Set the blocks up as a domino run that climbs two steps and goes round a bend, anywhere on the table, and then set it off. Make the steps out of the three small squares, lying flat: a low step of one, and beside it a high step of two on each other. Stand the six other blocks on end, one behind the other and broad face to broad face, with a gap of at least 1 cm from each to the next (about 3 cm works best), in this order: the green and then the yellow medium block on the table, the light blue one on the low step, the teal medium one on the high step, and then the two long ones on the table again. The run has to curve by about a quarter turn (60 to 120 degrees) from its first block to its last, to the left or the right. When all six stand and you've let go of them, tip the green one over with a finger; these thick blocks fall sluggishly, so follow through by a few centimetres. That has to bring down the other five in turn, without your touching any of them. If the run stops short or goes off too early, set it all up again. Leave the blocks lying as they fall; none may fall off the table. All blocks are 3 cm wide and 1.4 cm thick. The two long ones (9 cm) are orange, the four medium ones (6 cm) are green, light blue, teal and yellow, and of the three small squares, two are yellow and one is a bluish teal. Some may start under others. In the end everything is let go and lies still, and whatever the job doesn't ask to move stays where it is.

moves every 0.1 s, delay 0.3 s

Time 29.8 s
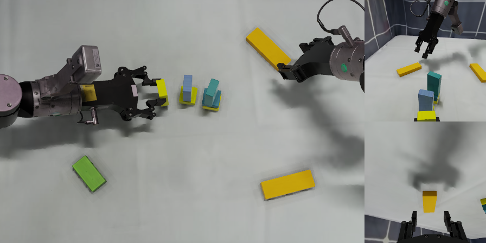C576 R541704330466586537426500432049e612608257 L483705315589543519521500402029e384631252

R494511506 L499509502
R491519508 L499510501
R489523511500499499500 L499509499
R491523509 L500506499
R493520506 L500504499
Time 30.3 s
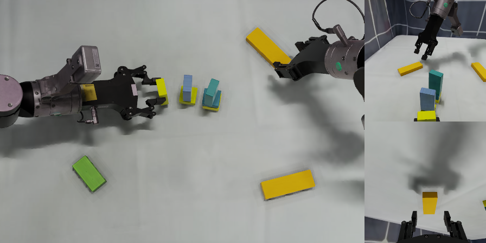C576 R539707332465586537426500432049e610610259 L483706316589542519522500402029e385632252

R497516503 L500502499500501500520
R498512501 L500502499500501500520
R500507500499500500460 L500502500500500500517
R500504499499500500460
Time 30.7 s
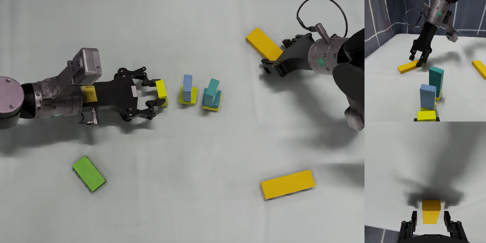C576 R536714336466586537427500432049e605614264 L483708316589542519521500402030e386633252

R501502499500500500465
R501502499500500500472
R502502499500500499472
R502502498500500499472
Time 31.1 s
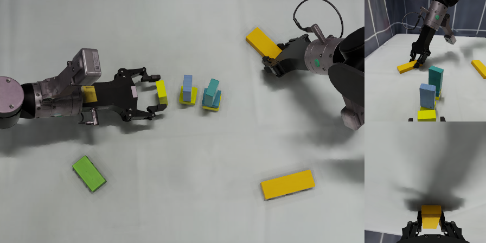C576 R535716337465586537427500432030e603615265 L483709316589542519521500402048e386633252

R502502498 L497494499
R502501498 L493488498
R501501499 L486484496500507503500
R501501499 L481483493499513506500
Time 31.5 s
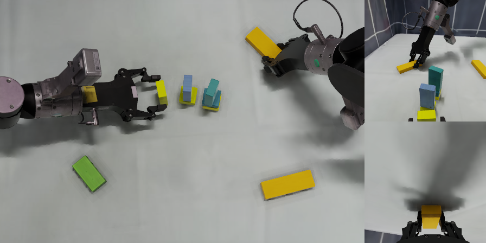C576 R535716337465586537427500432030e603615265 L483708316589542519521500402048e386632252

R501495498499501499490 L476488493500520509500
R501489498499502499490 L473494490501525510500
R500483499498508499490 L472497489502527510500
R498479501497513498490 L471499486503528510500
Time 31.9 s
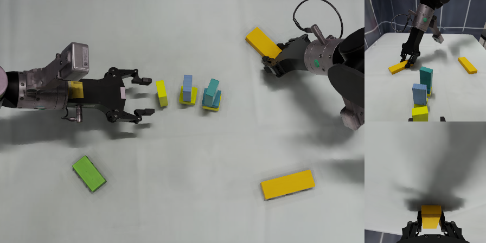C576 R535716336466586537427500432030e603615265 L477703311588548504506499400048e384628253

R494479499495517496490 L469501484504527509500
R492481498494521496490 L468501482504527509500
R488482496492524497490 L468502480504524507500
R489485494490526496490 L470501480504522505500
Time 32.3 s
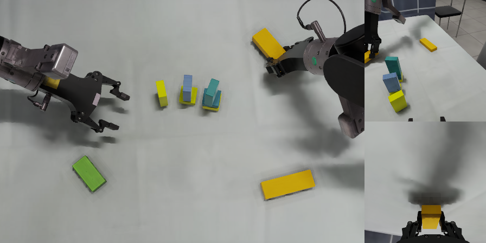C576 R537712334476590536417500445030e604614265 L464703304575560472465500406048e387624259

R488485494489528497490 L471501480503519504500
R489485494489531498490 L473500481503517503500
R489486495488531500490e479500514 L481501485502511502500
R488487494487531502490 L488502488501506502500
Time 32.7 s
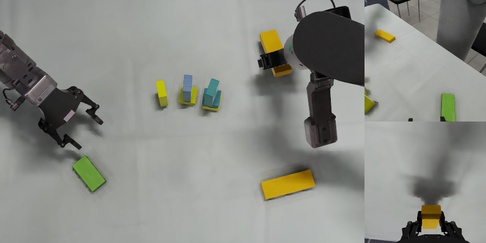C576 R535707330494596526402500480030e598614270 L451704295555568452434500425048e389620263

R490487495487532503490 L494501493e502486505
R489488494487532505490 L499499498e505484509
R490490493488531507490e496491504 L498498501
R490491492488531509490e501489501
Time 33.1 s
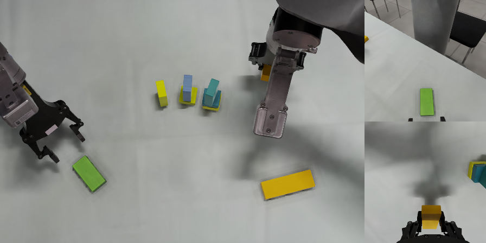C576 R531703326502600506404500527030e591615275 L444705290546571447424500434048e389615264

R493490495489531509490
R493491494490532511490 Le506490507
R492492493491532514490 Le507489508
R492492490491531515490e527502481 L498500500
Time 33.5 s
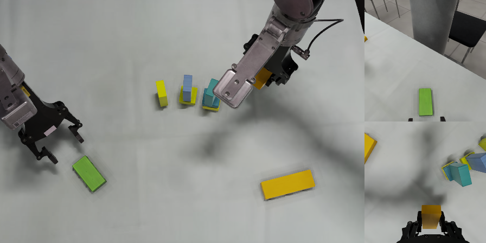C576 R526700321489599488427500568030e590613276 L444705289545571447424500435048e390611266

R493493490493530516490e531503475
R495494491495530516490
R494494489497530518490
R493495488499530518490
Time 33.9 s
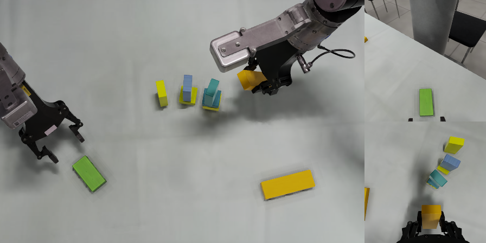C576 R522697317461591486466500594030e599616269 L444705290545571447424500435048e391609267

R494496487500530518490
R494497487502530519490
R495499487504528518490 Le503497504
R495502485505527516490 Le503497503
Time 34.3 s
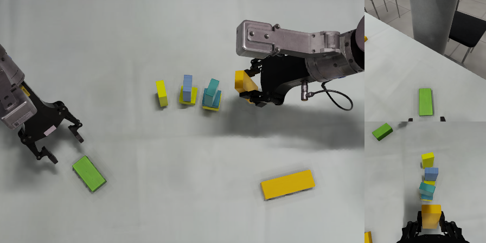C576 R518694315437577508511499599030e612620253 L444705289545571447424500435048e392608267

R495504487505522513490
R495508486504517510490
R497512491502510506490
R497515492500503502490
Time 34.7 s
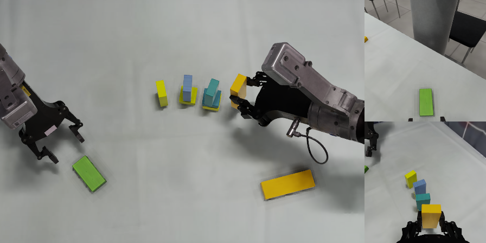C576 R516693312430557543551498586030e619623238 L444705290546571447424500435048e392608268

R499508499e498509497
R500503500e499506497
R500499502
R499498502
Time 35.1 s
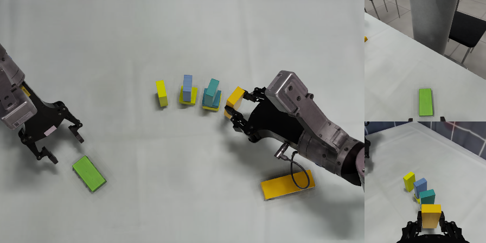C576 R515698308432551553562500579030e619627235 L444705289545571447424500435048e392608268

R499498503
R499498503
R500498502
hold
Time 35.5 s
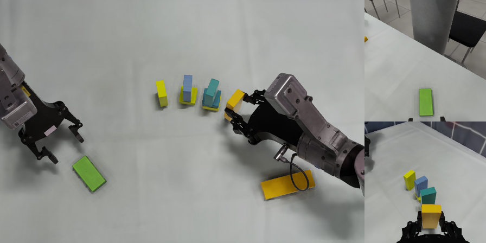C576 R515698308432551553562500579030e619628234 L444705289545571447424500435048e392608268

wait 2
R500504500 L503504496
R501509499 L507508492
R501510499 L510514486
R500510497 L512518482
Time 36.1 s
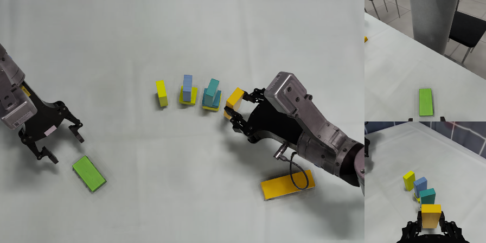C576 R515698309432550554562500579030e618628234 L444705289546571447424500435048e392608268

R500507498 L511518483
R500505498 L509516487
R500503498499500500520 L505512491
R499502498499500501520 L503509493e499511497
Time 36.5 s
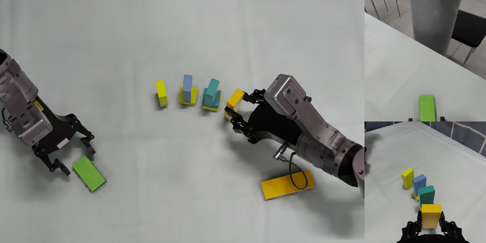C576 R515701309432550554562499578030e618629234 L449711284546571447424501435048e392609268

R499502498500500501517 L501506497499501500460e498509497
R500502498500500500505 L500502499499500499460
R500502498 L499501500500500500465
L499501500500500500472
